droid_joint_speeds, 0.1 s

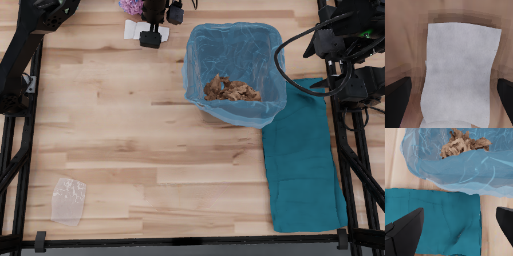R joints 7 57 74 -82 0 1, -17 -263 276, -4 43 -90, 100 9 0, 64. L joints 32 137 110 -69 -4 37, 231 95 21, 1 16 -99, -99 10 1, 73. Camera -286 -10 875, 24 -1 -97, -2 -100 1

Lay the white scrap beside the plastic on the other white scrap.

[0.00, 0.00, 0.00, 0.00, 0.00, 0.00, 0.20, -0.03, -0.06, 0.23, -0.26, 0.00, 0.00, 0.09]
